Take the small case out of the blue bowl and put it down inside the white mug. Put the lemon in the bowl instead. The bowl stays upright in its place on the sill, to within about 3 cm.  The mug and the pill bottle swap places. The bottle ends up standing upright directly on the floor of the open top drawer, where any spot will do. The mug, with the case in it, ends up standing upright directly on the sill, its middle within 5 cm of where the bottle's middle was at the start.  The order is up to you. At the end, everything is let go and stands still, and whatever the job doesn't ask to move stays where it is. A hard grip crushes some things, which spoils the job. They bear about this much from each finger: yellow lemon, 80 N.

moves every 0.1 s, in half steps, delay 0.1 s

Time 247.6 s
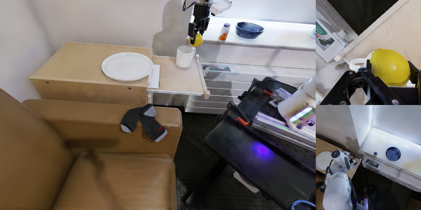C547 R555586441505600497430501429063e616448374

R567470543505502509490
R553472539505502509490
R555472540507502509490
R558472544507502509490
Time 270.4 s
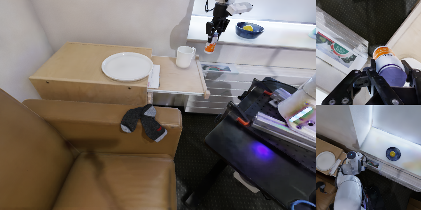C547 R575587447501600496415499448049e622446372

R445494440507506503490
R454494455507506503490
R451496451507504503490
R450498449508504501490
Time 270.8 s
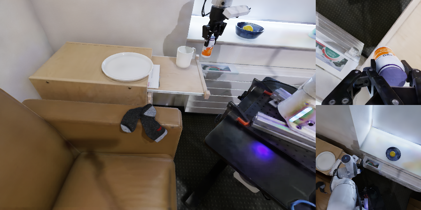C547 R569588437501600496415499448049e620445369

R441500439507504503490
R451498456507504503490
R452502454507504503490
R450508453507506503490
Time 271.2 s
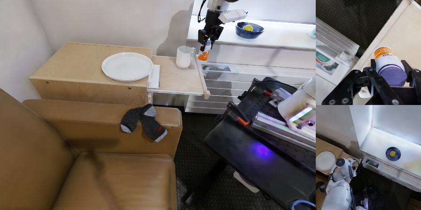C547 R563590428501600496415499448049e618444366

R443514446507504503490
R452510460508504501490
R453524463508502501490
R453540467508502501490
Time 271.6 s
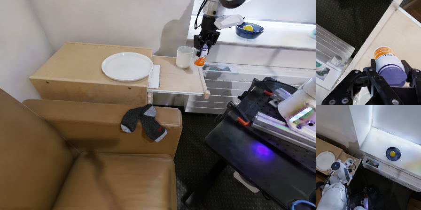C547 R557593418502600496414500449049e615444365

R452552465507502503490
R456550475505502504490
R467554491
R474554506
